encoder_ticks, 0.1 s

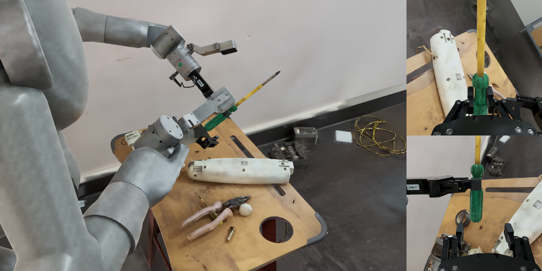R joints 4 30 -52 -107 64 12 -25, 391 26 177, 67 56 -49, 29 -80 -52, 57. L joints -27 38 44 -76 -64 38 -32, 470 74 176, 29 -83 -47, -53 -55 64, 17. Camera 44 -714 795, 33 72 -62, 91 -42 0
2098,2388,1462,834,2777,2185,1759,57,1744,2475,2548,1186,1319,2478,1685,17

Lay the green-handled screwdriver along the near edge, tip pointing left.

2098,2396,1460,836,2772,2178,1782,57,1762,2469,2533,1169,1297,2479,1713,0
